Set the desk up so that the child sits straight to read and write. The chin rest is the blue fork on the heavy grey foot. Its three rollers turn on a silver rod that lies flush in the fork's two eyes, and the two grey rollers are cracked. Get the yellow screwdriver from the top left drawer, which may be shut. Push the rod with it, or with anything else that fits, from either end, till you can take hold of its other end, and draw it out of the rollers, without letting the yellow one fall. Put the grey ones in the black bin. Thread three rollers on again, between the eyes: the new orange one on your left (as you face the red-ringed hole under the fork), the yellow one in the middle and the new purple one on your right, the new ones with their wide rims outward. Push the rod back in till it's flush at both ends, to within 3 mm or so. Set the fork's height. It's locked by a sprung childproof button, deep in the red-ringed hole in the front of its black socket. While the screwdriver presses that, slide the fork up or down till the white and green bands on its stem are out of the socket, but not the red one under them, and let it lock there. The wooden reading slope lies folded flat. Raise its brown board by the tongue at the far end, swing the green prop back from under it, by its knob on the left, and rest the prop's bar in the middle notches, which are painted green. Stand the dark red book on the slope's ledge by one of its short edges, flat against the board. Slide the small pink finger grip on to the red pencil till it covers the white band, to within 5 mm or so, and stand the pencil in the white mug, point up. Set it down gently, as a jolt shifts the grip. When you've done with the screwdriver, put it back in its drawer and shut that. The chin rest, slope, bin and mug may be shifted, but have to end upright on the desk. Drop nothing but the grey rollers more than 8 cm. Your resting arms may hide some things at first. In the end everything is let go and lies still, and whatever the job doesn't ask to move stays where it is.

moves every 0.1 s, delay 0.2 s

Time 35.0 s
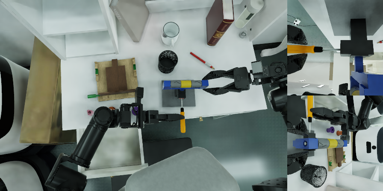C579 R561711302414550498498500600031e632667219 L545733270596526502526403500019e438692211

R500500500500500500477
R500500500500500500477
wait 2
L500500504
L500500507
L500500509
L501500509
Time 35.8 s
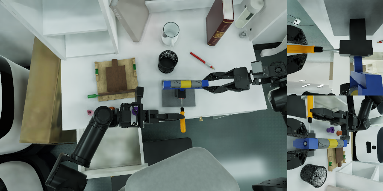C579 R561711302414550498498500600024e632667219 L545733271597526502526403501019e438692212

L500500507
L500500503
R500496500 L500500502
R500493500 L500500503
R500490500 L500500503e496497505
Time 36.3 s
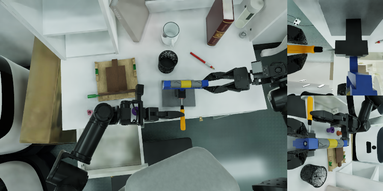C579 R561711302414550498498500600024e632667219 L545733273597526501526403501019e439692215

R500489500 L500500502e496497505
R500492500 L499500502
R500492500 L499500503
R500491500 L499500503
R500491500 L499500503
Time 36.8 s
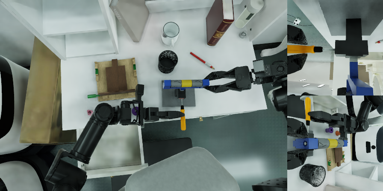C579 R561708302414551498498500600024e633666219 L546733273597526501526403501019e438691215

R500492500 L499500503
R500493500 L499500503
R500493500 L499500502
R500493500 L499500502
R500493500 L499500502e497498504
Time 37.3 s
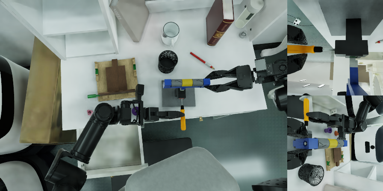C579 R561705302414551498498500600024e634665219 L546733273597526501526403501019e438691215

R500493500 L499500502e496497504
R500493500 L499500502
R500494500 L499500502
R500494500 L499500502
R500494500 L499500502
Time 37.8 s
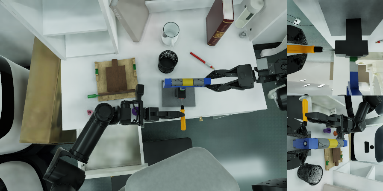C579 R562703302414551498498500600024e634664219 L546733273597526501526403501019e437691216

R500493500 L499500502
R500493500 L499499502
R500493500 L499499502
R500494500 L500500502
R500496500
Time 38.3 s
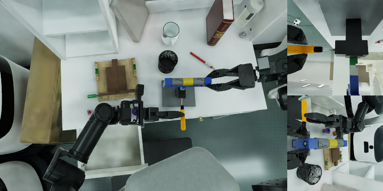C579 R562701302414551498498500600024e635663219 L545733273597526501526403501019e437691216

R500497500
R500497500
R500497500
R500498500
hold
hold
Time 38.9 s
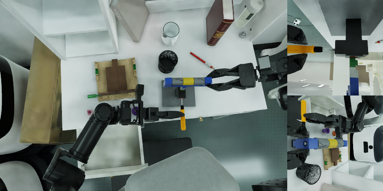C579 R562700302414550498498500600024e635663219 L545733273597526501526403501019e437691216

hold
L500499498
L500499495
L500500495
L500500494
L500500492
L500500491
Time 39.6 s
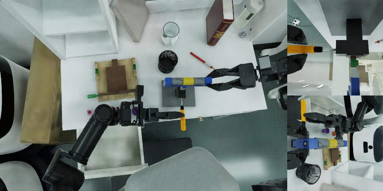C579 R562700302414550498498500600024e635663219 L545733272596526503526404500019e436691214

L501500491
R500501500 L501500491
R500502500 L501500491
R500502500 L501500491
R500503500 L500500492
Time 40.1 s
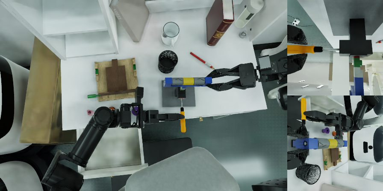C579 R562700302413550498498500600024e635663219 L545733270596526503526404500019e435691212

R500503500 L500500492
R500504500 L501500492
R500504500 L501500491
R500504500 L501500492
R500503500 L500501493
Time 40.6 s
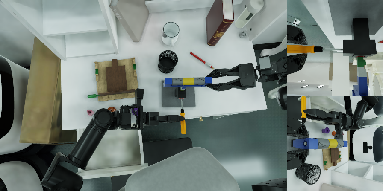C579 R562701302413550498498499600024e635663219 L545732268596526503526403500019e435691211

R500504500 L500501493
R500504500 L500501491
R500504500 L501501491
R500503500 L501501492
R500503500 L501501494
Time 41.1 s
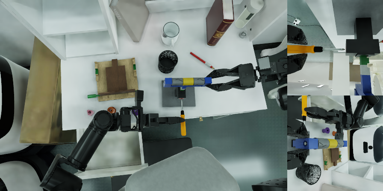C579 R562701302413550498498499600024e635663219 L545732266597526503526403500019e434692209

R500503500 L500501495
R500503500 L500501496
R500503500 L500501496
R500503500 L501501495
R500503500 L501501495
R500503500 L500501495
R500503500 L500501495
R500503500 L501501496
R500503500 L501501496
R500503500 L501501495
R500503500 L501501495
R500503500 L501501496
R500503500 L501501496
R500503500 L501501495
R500503500 L501501495
R500503500 L501501496
R500503500 L501501496
R500503500 L501501495
R500503500 L501501495
R500503500 L501501496
R500503500 L501501496
R500503500 L501501495
R500503500 L501501495
R500503500 L501501496
R500503500499500500521 L501501491
R500503500499500500521 L500500486
R500502500500500500518 L497497485499502503490
R500500500500500500508 L494493487499502506490
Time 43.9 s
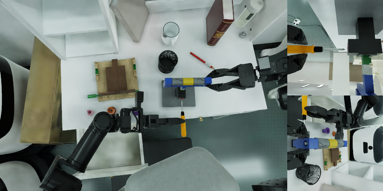C579 R562702302413550498497500600031e635664219 L545732265597526503526403500019e434692208

L495492490499501504490
R505498499499501500500 L495492490499501504490
R510495498498502500500 L493492490500501506490
R514493497 L492489492500501506490
R514493497498502501500 L492490491500501507490
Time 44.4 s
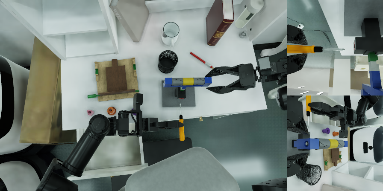C579 R563701302413550498499501600044e635663218 L542728261593536502536407501019e430691204

R510495498 L494492492500501505490
R505500493496504501500 L498495493
R501502488493506502500 L500500495
R499504485492506503500 L501501496
R499503487493506502500 L501501496
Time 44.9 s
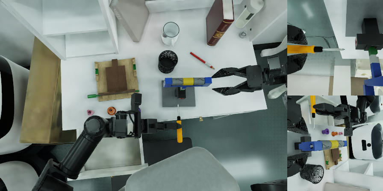C579 R567699299412548500504507600044e637661214 L540725260591542502542409501019e428690203

R498504488493506502500 L501501495
R497504487492506503500 L501501495
R497504486492506503500 L501501495
R497503487493506503500 L501501496
R497503487493506503500 L501501496
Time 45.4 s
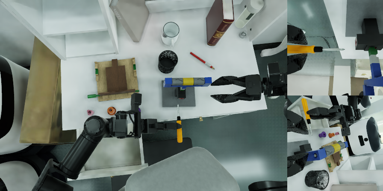C579 R566701293411545503513519597044e638660207 L540725260591542502542409501019e428690203

R497504486493506503500 L500500496
R497504486492506503500 L500500496
R497504487493506502500 L501500496
R497504488493506502500e493507483 L500501497
R497504487492506503500e492507482 L500501497
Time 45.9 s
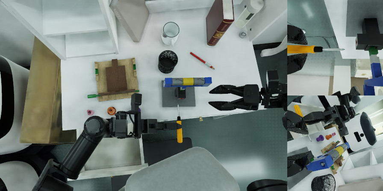C579 R564703286409541508523534591044e637662198 L540725260591542502542409501019e428690203

R497504487493507503500 L500501497
R497503487493506502500 L500501497
R497504487493506503500 L500501497
R497504487493506503500 L500501498
R497505486492506503500
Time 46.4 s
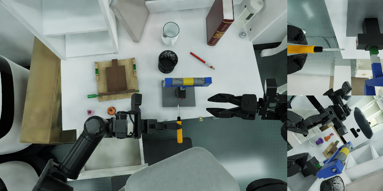C579 R563705280409538513531545584044e634664190 L540725259591542501542409501019e428690203

R497503487493506502500
R497504487493506502500
R496504486493506503500
R496504486493506503500
R497504487492506503500
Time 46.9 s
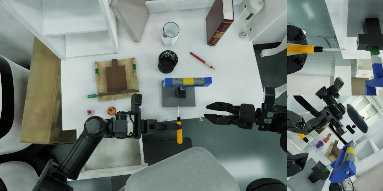C579 R561708273409536518537558572044e630665181 L540725259591542501542409501019e428690203

R497504487492506502500
R497505487493506502500
R496504486493506503500
R496505486492506503500
R497504486492506503500
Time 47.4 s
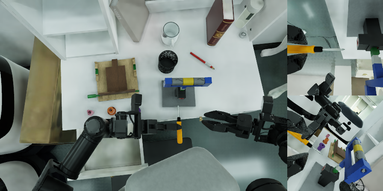C579 R559710266409535524542569559044e626665173 L540725259591542501542409501019e428690203

R497504486493507502500
R497505486493507502500e484502482
R496504486492506503500
R497504488493506503500
R497504487493506503500
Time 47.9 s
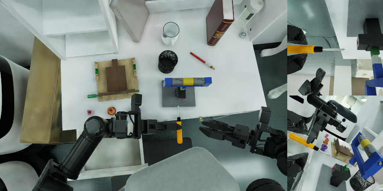C579 R557712260411534529544577546044e620665165 L540725259591542501542409501019e428690203

R497505486492506503500
R497504487493506502500
R497504486493506502500
R497504486492506503500
R497505486492506503500
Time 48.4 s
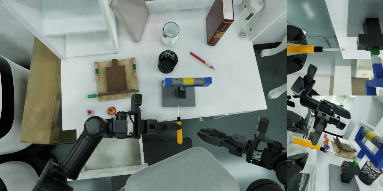C579 R556715254413534534545584531044e613665158 L540725259591542501542409501019e428690203

R498504487493506502500
R497504488493506502500
R497504489493505502500
R497504490494504502500e500488491
R498503491495504502500e504485492
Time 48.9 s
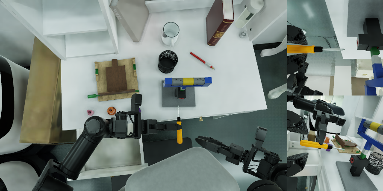C579 R554717247415536539543589513044e606662151 L540725259591542501542409501019e428690203

R497505488494503502500
R497503491495503502500
R495502496497502501500
R494503499e508493500
R493502500e512492501
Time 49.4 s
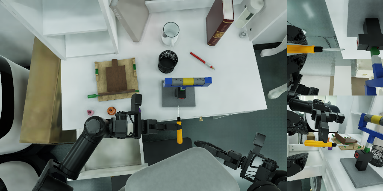C579 R553719244417536542542591505044e605659148 L540725259591542501542409501019e428690203

R494504496
R495502498498500501500
R496502499
R496501500e507496501
R496502500e509494501
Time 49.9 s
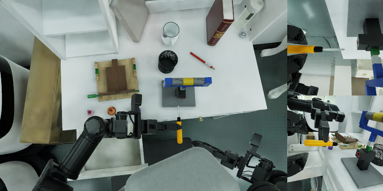C579 R551720244417537542542591503044e607658148 L540725259591542501542409501019e428690203

R495503497
R495502498498500501500
R496502500
R496501500
R496501500e505496501
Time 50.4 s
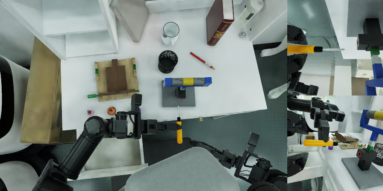C579 R549721245417537542541591502044e609657149 L540725259591542501542409501019e428690203

R496502500499501500500e506495501
R495503498
R496501498
hold
hold
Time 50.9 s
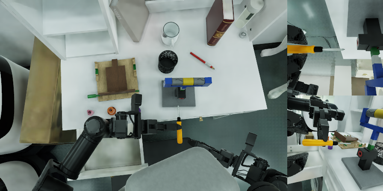C579 R547722245417537543541591501044e610657149 L540725259591542501542409501019e428690203

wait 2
R492502502499500501500
R486505505498500500500
R485504506
R491501503499500501500
R493501503
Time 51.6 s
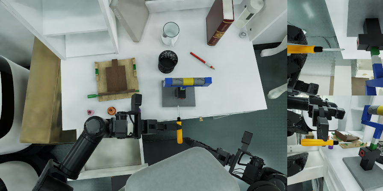C579 R544723247418538542542591499044e610659150 L540725259591542501542409501019e428690203

R494504503e504502504
R493503503e505501504
R494503501
R495502502
R496502503
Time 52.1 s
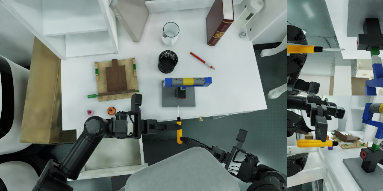C579 R540724248417538542541591499044e610661152 L540725259591542501542409501019e428690203

R496502502
R496502502
R498502501
hold
hold
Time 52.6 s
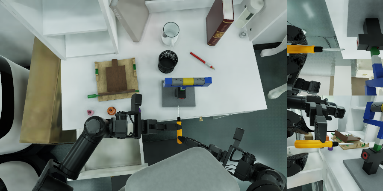C579 R538725249417537541541591499044e609663153 L540725259591542501542409501019e428690203

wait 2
R500501500500500500460
R500500500500500500460
R499500500500500500467
R500500500500500500481
R500499500500500500481
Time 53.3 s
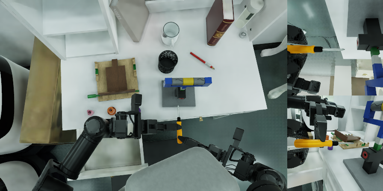C579 R538725249417538542541591498021e609663153 L540725259591542501542409501019e428690203

R500499500500500500480
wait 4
L500500500500500500517
L500500500500500500517
L500500500500500500515
L500500500500500500506
hold
hold
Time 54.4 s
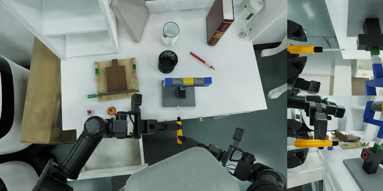C579 R538725249417538542541591498021e609663153 L540725259591542501542409501034e428690203

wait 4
L495497500
L490495500
L486495501
L486495501
L486495503503501501500
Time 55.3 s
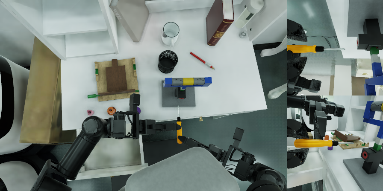C579 R538725249417538542541591498021e609663153 L537723258591542501542409502035e426689202

L486496504505502501500
R505499503504497497490 L490498508508503500500
R510497506507494494490e515495507 L494501510511503500500
R512496508509494492490e518494509 L495502511511503500500
R512495508509494492490 L496500509511504499500
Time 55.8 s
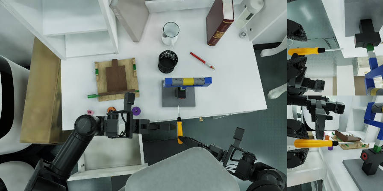C579 R540725250417539540544590504021e612662154 L531723260591542501542410490035e422687203

R512495506508494493490 L497500510511504499500
R513495507508494493490 L498501510511504500500
R508498504505496495490 L499500507507503500500
R508497505505496495490 L499499506507503500500
R511496506507495494490 L498502507510503500500
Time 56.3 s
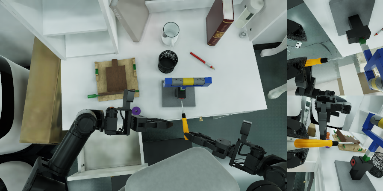C579 R545722253418543538552583520021e618659158 L530724264591541503540413473035e422687205

R513495508508494493490 L498501507510503500500
R510496505506495494490 L498501506508503500500
R510496506506496494490 L498500506508503499500
R511496505506495494490 L498501507509503499500
R512495506507495494490 L498501506510504500500
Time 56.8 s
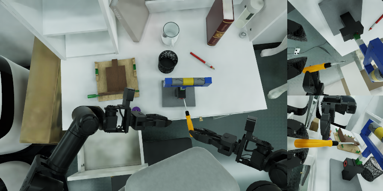C579 R550720256419546536558575534021e623657160 L529725267591541504538418458035e420685206

R512495507506495494490 L498501505509504500500
R511495506506495494490 L498500506509503500500
R512495507507495494490e504497502 L498501506510503500500
R512495506506495494490e504497502 L498500505510503499500
R513494507506496494490 L498501505509503500500
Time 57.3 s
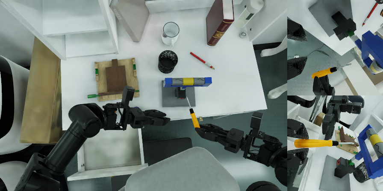C579 R556717259421551534561563548021e627654163 L528726271592539506535427441035e418683207

R512494508507495494490 L498501505509503500500
R512495507507495494490 L498499505509503499500
R512495507506495494490 L497499505509503500500
R512495507506496494490 L497499505509503500500e499500497
R508496505504497496490 L499498504506502499500e501501497
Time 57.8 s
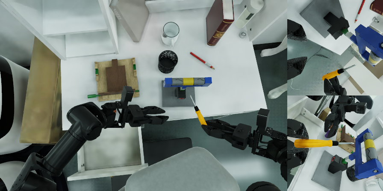C579 R562715262423554533562552559021e629652164 L526727273592538507531437429035e416682207

R508496504504497496490 L499497504505501499500
R511496506505496494490 L498497505507501499500
R512495507506495494490 L497497505508502500500
R512494508507495494490 L498497504508502500500
R508497505504497496490 L499497503506501500500
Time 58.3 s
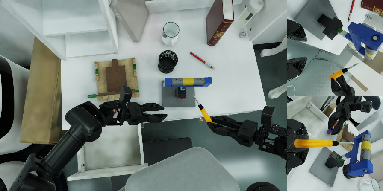C579 R567712265425558533561540569021e632649166 L525726276593536509528447420035e415682206

R508497505504497496490 L498497502504501500500
R511496507505496495490 L498497502505502499500
R513495508506496494490 L498496504506502499500
R513495508506495494490 L497497504505501500500
R508497505504497496490 L497498504503501501500
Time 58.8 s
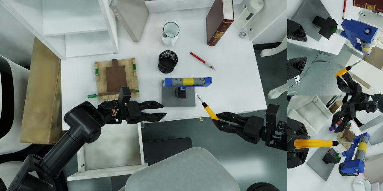C579 R572710268428561533559530575021e634647167 L524724278593535510526455414035e414681206

R509497506504497495490 L497495505504501500500
R511496507505496494490 L497492507506502500500
R512495509506495494490 L496491507506502500500
R512496508506496494490 L496490508506502500500
R509497506504497496490e500502500 L497493505505501500500
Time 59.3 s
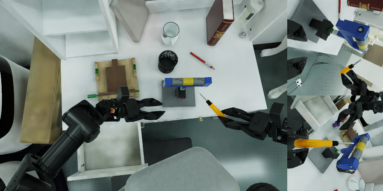C579 R577708271431564533555518581021e635645168 L523722280593534510524462411035e413680207

R506497505503498497490 L497492507505501500500
R507497507504498497490 L496490508505502500500
R507497506504497497490 L495488511506502501500
R508497506504497496490 L494488512506502501500
R508497506504497496490 L495487511506503500500
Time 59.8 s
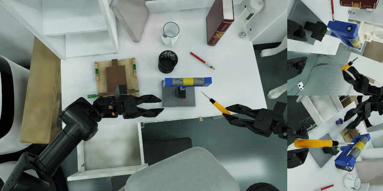C579 R580706274433566534552508585021e636645169 L521718283594533510521470407035e411678208

R508498506504498496490 L495487512506502500500
R508498506504498496490 L494488512505502501500
R504498504502498498490 L496493508503501501500
R504499504502498498490 L496493509504501500500e502501502
R506498505503498497490 L495491509504502500500e502501503
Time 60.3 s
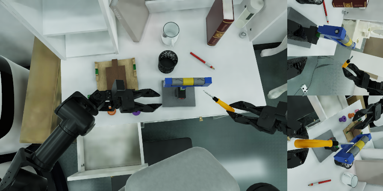C579 R584705277435568535548500588021e637644170 L519712287594533509517478404035e410677212

R507497506503498496490 L496487511504502500500
R507497506503498496490 L496487512505502500500
R506498506504497497490 L495488513505502500500
R506498506504497497490 L495488512504502500500
R507499505503498497490 L496487512505502500500
